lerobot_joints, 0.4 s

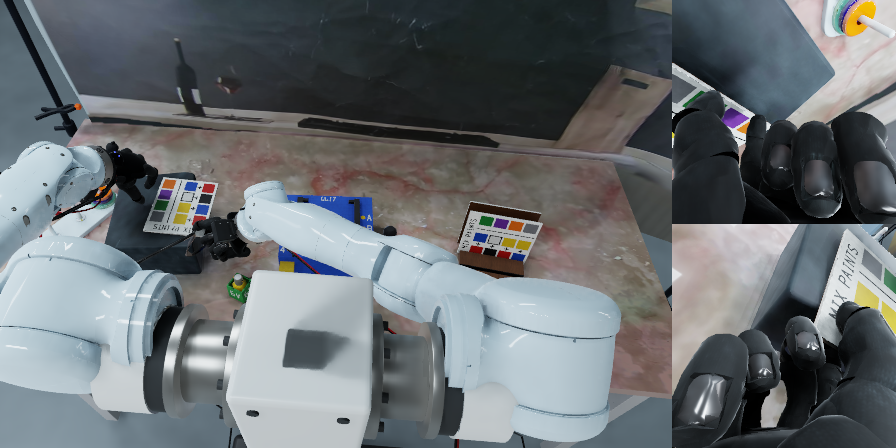R joints -43 -102 19 -49 81 39 -27, 435 295 111, 22 97 0, 0 0 100, 1, tips -17 -135 200, 2 -146 180, -7 -127 124, 12 -123 117, 18 -112 91. L joints 81 -24 -74 -89 49 -18 -20, 485 421 154, 1 -22 -98, 100 3 0, 34, tips -13 126 211, 5 158 202, 4 121 123, 13 120 110, 28 119 94. Camera -191 -32 915, 64 2 -77, 7 -100 3
{"right_j1.pos": -43.4, "right_j2.pos": -102.0, "right_j3.pos": 19.0, "right_j4.pos": -49.4, "right_j5.pos": 80.6, "right_j6.pos": 39.4, "right_j7.pos": -27.2, "right_grip.pos": 1, "right_thumb_x.pos": -17.4, "right_thumb_y.pos": -134.9, "right_thumb_z.pos": 199.6, "right_index_x.pos": 1.9, "right_index_y.pos": -146.4, "right_index_z.pos": 179.6, "right_middle_x.pos": -6.6, "right_middle_y.pos": -127.0, "right_middle_z.pos": 124.3, "right_ring_x.pos": 12.3, "right_ring_y.pos": -123.0, "right_ring_z.pos": 116.8, "right_little_x.pos": 18.4, "right_little_y.pos": -112.1, "right_little_z.pos": 91.3, "left_j1.pos": 81.4, "left_j2.pos": -23.9, "left_j3.pos": -73.8, "left_j4.pos": -89.2, "left_j5.pos": 49.0, "left_j6.pos": -17.8, "left_j7.pos": -20.0, "left_grip.pos": 38, "left_thumb_x.pos": -12.5, "left_thumb_y.pos": 125.9, "left_thumb_z.pos": 211.4, "left_index_x.pos": 5.4, "left_index_y.pos": 157.6, "left_index_z.pos": 201.6, "left_middle_x.pos": 4.2, "left_middle_y.pos": 120.9, "left_middle_z.pos": 123.4, "left_ring_x.pos": 12.7, "left_ring_y.pos": 120.0, "left_ring_z.pos": 110.2, "left_little_x.pos": 28.4, "left_little_y.pos": 118.7, "left_little_z.pos": 94.3}

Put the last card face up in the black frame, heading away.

{"right_j1.pos": -43.9, "right_j2.pos": -98.1, "right_j3.pos": 22.0, "right_j4.pos": -58.7, "right_j5.pos": 84.1, "right_j6.pos": 43.3, "right_j7.pos": -34.1, "right_grip.pos": 0, "right_thumb_x.pos": -17.4, "right_thumb_y.pos": -134.9, "right_thumb_z.pos": 199.6, "right_index_x.pos": 1.9, "right_index_y.pos": -146.4, "right_index_z.pos": 179.6, "right_middle_x.pos": -6.7, "right_middle_y.pos": -127.0, "right_middle_z.pos": 124.3, "right_ring_x.pos": 12.3, "right_ring_y.pos": -123.0, "right_ring_z.pos": 116.8, "right_little_x.pos": 18.4, "right_little_y.pos": -112.1, "right_little_z.pos": 91.2, "left_j1.pos": 81.4, "left_j2.pos": -23.9, "left_j3.pos": -73.8, "left_j4.pos": -89.2, "left_j5.pos": 49.0, "left_j6.pos": -17.8, "left_j7.pos": -20.0, "left_grip.pos": 40, "left_thumb_x.pos": -12.4, "left_thumb_y.pos": 125.9, "left_thumb_z.pos": 211.4, "left_index_x.pos": 5.8, "left_index_y.pos": 156.9, "left_index_z.pos": 201.2, "left_middle_x.pos": 4.2, "left_middle_y.pos": 120.9, "left_middle_z.pos": 123.4, "left_ring_x.pos": 12.6, "left_ring_y.pos": 120.1, "left_ring_z.pos": 110.2, "left_little_x.pos": 28.4, "left_little_y.pos": 118.7, "left_little_z.pos": 94.3}
